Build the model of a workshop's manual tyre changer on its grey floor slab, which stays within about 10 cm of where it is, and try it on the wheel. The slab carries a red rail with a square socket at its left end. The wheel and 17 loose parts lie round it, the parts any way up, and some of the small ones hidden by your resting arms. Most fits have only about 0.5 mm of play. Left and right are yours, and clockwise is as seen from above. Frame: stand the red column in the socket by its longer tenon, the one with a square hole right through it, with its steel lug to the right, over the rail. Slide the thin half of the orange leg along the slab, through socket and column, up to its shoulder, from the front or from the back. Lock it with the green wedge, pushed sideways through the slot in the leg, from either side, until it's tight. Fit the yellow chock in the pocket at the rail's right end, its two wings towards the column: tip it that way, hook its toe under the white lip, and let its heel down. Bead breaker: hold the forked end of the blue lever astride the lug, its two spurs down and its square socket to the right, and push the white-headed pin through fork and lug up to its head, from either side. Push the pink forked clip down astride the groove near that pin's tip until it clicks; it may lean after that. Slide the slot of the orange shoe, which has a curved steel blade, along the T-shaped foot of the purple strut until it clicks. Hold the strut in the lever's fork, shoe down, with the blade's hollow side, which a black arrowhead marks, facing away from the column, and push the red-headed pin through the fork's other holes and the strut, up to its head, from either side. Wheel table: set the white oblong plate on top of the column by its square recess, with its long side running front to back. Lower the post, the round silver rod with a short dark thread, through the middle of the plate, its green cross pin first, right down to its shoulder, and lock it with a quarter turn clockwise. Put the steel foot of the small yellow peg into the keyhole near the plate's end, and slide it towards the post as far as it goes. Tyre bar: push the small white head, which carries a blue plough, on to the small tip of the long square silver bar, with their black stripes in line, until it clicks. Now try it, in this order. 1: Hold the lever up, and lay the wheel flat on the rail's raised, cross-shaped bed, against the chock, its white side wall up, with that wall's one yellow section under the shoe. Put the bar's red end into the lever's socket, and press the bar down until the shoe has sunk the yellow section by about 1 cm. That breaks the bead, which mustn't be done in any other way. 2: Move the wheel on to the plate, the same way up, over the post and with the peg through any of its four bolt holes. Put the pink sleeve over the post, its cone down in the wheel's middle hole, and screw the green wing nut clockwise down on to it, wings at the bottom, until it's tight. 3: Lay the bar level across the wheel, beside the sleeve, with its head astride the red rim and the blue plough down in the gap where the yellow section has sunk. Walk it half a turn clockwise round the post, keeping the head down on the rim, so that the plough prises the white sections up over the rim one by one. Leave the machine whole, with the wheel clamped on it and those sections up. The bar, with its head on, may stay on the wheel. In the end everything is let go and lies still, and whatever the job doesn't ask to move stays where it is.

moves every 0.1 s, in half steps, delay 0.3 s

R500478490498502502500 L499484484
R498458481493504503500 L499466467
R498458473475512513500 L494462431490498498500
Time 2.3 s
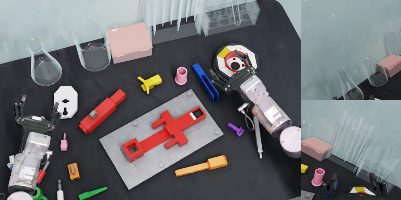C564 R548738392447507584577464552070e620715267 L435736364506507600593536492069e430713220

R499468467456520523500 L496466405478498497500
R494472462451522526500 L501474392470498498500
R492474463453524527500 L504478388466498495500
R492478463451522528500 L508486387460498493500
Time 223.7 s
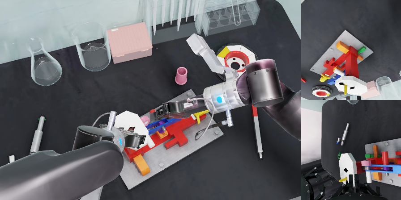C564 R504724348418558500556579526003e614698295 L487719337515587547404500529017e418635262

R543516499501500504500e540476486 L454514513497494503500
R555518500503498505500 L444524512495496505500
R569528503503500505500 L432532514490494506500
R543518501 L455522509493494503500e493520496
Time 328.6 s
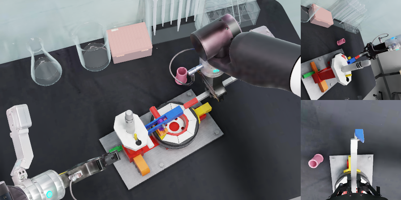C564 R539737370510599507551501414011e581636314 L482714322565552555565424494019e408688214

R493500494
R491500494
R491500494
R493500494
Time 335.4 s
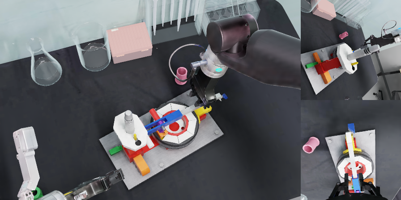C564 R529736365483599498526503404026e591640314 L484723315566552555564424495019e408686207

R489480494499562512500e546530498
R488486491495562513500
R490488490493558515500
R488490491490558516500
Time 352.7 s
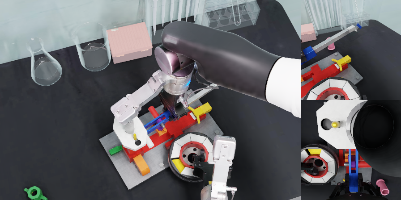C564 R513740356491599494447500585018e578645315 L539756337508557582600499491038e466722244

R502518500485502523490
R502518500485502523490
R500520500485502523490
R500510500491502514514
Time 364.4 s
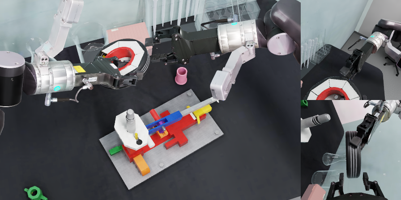C564 R502696374404529500472407524041e610662311 L493695362582546535553463424037e419673264

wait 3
R488502499500500498500
R480504498501500496500
R478504495
R484504497501498496500
R488504497
R490500500
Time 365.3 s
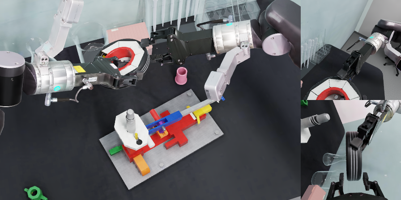C564 R499697374405530500471407524041e609662312 L493695362582546535553463424037e419673264

R487502501
R485504501
R490504500
R496504499498500500460
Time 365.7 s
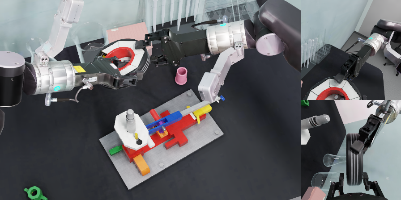C564 R496698374405532500469408523041e607662313 L493695362582546535553463424037e419673264

R500502500500500500460
R500500500500500500471
R500500500500500500471
R500500500500500500471
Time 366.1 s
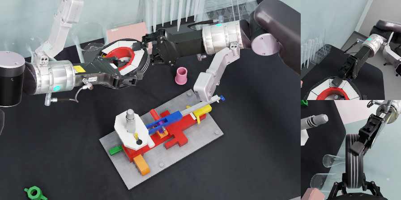C564 R495698374405532500469408524030e605663313 L493695362582546535553463424037e419673264

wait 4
L500500500500500502514
L500500500500500500509
L500500500500500500507
hold
hold
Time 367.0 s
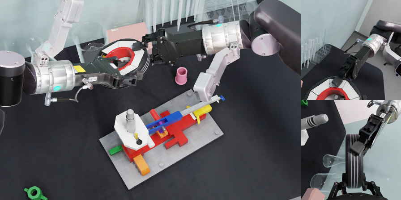C564 R495699373405532500469408524030e605663313 L493695362582546535553464424046e419672264

hold
L491498494
L485494493
L477488491
L477484491
L479486493
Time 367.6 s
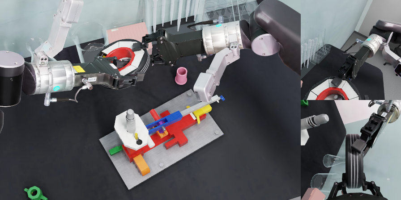C564 R495698374405532500469408524030e605663313 L493695361582546535553463424046e418672263

L486492497
L488492497
L487492495
L485490495
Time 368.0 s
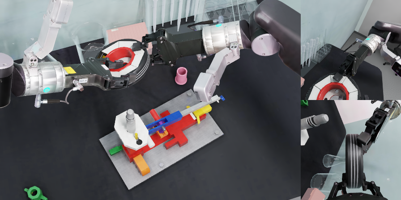C564 R495698374405532500469408524030e605663313 L489692360582546535553463424046e416671261

L485490495
L485492495
L490496498
L494498499
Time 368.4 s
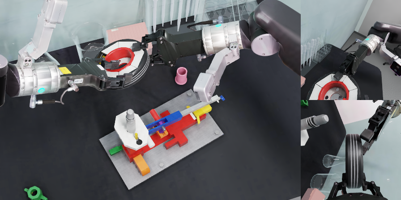C564 R495698373405532499469408523030e605663313 L487691359582546535553463424046e415670260

L498498500
hold
hold
hold
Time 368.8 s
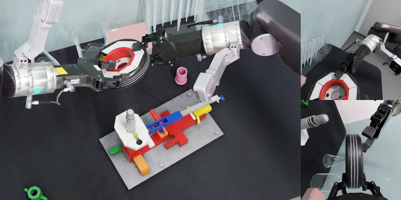C564 R495698374405532500469408524030e605663313 L486691358582546535553463424046e414670258

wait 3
L482488490
L464476478
L441494459502496500500
L431518442504494501500
L433556440502494500500
L444578447
R510494482503500505490 L457592452498498498500
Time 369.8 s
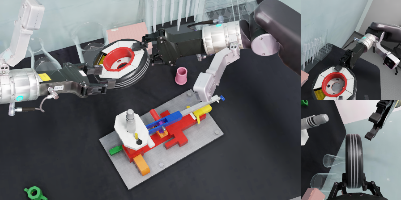C564 R495698374405532500469408524030e606663313 L477688352581546536554464424046e410669252

R518488465506498510490 L460600457498496500500
R520486437514496521490 L466606460
R516484416522496531490 L469606465
R515496401521494535490 L475590472498498500500
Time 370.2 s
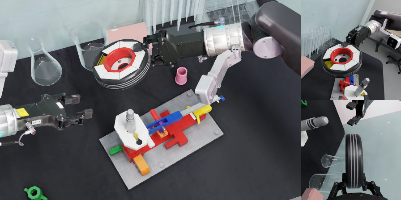C564 R496697370404528500472406521030e611664311 L466705341580544540556466425046e405672238

R511504400521494537490 L482572480
R507528430513496523490 L490540490
R505546458504496509490 L497518495
R501530486 L500504500
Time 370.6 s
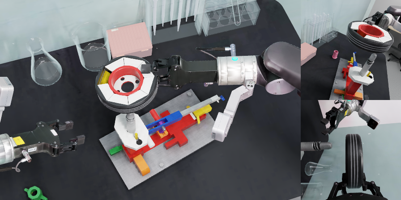C564 R499693353400502500498400502030e622669305 L461722336580545540557466425046e404674233

R499514496e499516496 L500504500
Re501512496 L500504500
R498502498 L500504498
R499504496 L502504498
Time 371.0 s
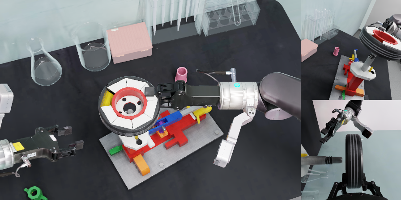C564 R500698348400499499501400500030e624674302 L460723335580545540557466426046e404675232

R499504496
hold
hold
hold
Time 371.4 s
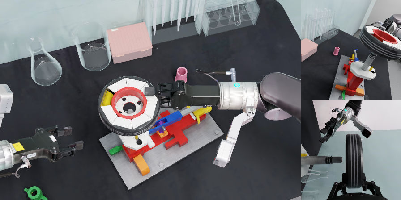C564 R500699348400498499502400500030e624675302 L460724335580545540557465426046e404675232

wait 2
R500504500
R500510500
R500522500
R500532500
R500546502
R502550502
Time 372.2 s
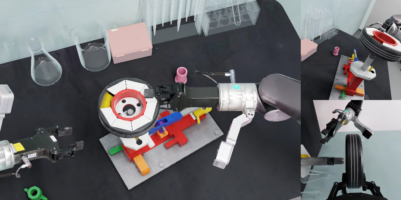C564 R500700348400498498502400500030e623676302 L460724335580545540557465426046e404675232

R502548502
R500528502
R500520502
R500520500
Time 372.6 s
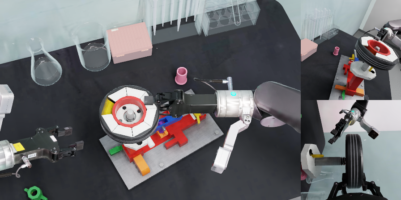C564 R500709348400498498502400500030e621679302 L460724335580545540557465426046e404675232

R502524500
R502520502
R500518502
R500518500
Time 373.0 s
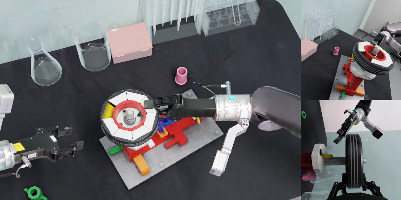C564 R499713348400498498502400500030e620681302 L460724335580545540557465426046e404675232

R500518500
R502516502
R502510502
R502504502
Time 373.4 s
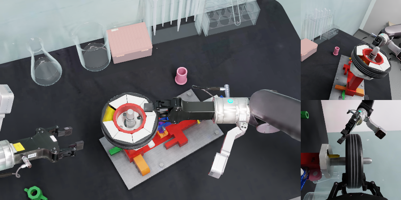C564 R499717348400498498502400500030e619682302 L460724335580545540557465426046e404675232

hold
hold
R502500500
R502500498498502500490
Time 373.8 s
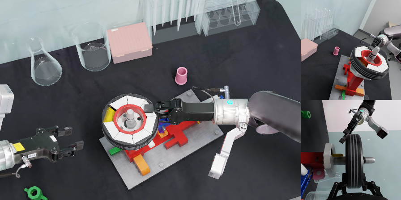C564 R499718348400498498502400500030e618683302 L460724335580545540557465426046e404675232

R502502498
R502506498
R500506500
R500506502
R500504500
R500504500
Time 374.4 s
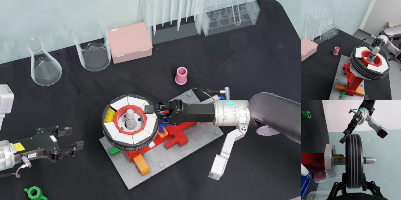C564 R500718348400499499501400501030e619683302 L460724335580545540557465426046e404675232

R500504500
R500504500
R500506500
R500506500
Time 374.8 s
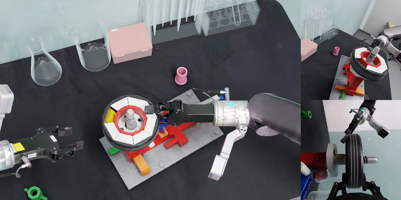C564 R500719348400499499501400501030e618683302 L460724335580545540557465426046e404675232

R500510500
R500514500
R498512500
R498512500
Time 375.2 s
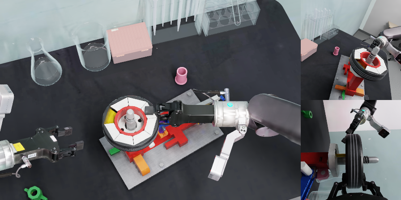C564 R500720348400498499502400501030e618684302 L460724335580545540557465426046e404675232

R500512500
R500512500
R500510500
R500508500
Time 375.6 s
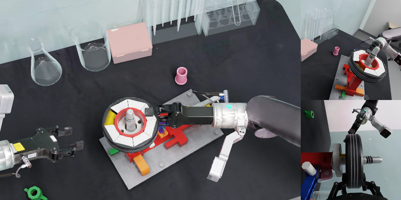C564 R500723348400499499501400501030e617685302 L460724335580545540557465426046e404675232

R500506500
R498504500
R498504500
R500506500
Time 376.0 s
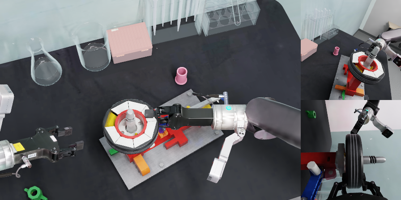C564 R500724348400499499501400501030e616686302 L460724335580545540557465426046e404675232

R500506500
R500504500
hold
hold
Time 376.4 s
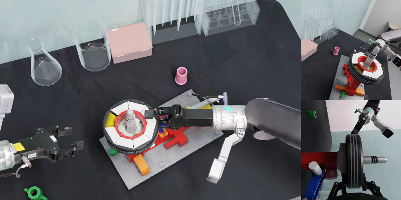C564 R500725348400498499502400501030e616686302 L460724335580545540557465426046e404675232

hold
hold
R500502500500500500514
R500502500500500500508
R500502500500500500506
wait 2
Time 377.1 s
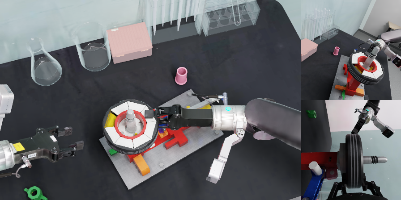C564 R499725348400498499502400501038e616686302 L460724335580545540557465426046e404675232

hold
R508500500
R516500499
R539500500
R555500500
R554504516506500493500
